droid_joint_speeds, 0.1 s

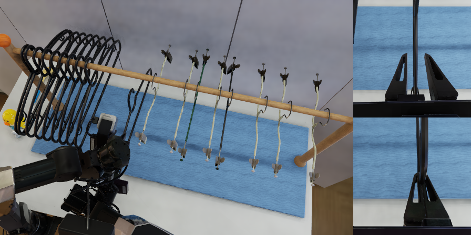R joints 77 128 -90 23 -63 59, 241 69 87, 92 0 -40, 0 -100 0, 4. L joints -56 107 -101 49 40 -44, 306 71 206, 76 1 -64, 1 -100 -1, 27. Camera 51 -167 982, 41 10 -91, 24 -97 0

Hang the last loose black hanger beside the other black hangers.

[0.00, 0.00, 0.00, 0.00, 0.00, 0.00, 1.00, 0.01, -0.02, 0.15, -0.08, 0.00, 0.01, 0.71]
